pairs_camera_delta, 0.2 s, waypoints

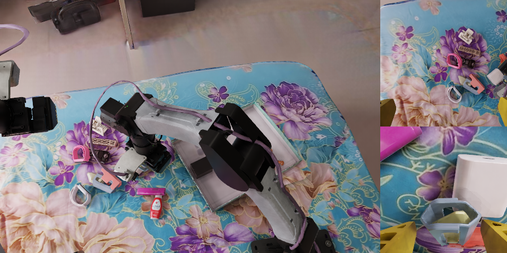R -112 93 847, 1 51 86, -81 -50 31, 59. L -328 -12 584, -9 5 99, 99 -13 10, 94. Camera 808, 0 -51 -86

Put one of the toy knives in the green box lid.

R: position x=+1 y=+1 z=+0 rotation rx=+0.0 ry=+0.2 rz=+0.2 grip=-7 | L: position x=+0 y=+0 z=+0 grip=+1
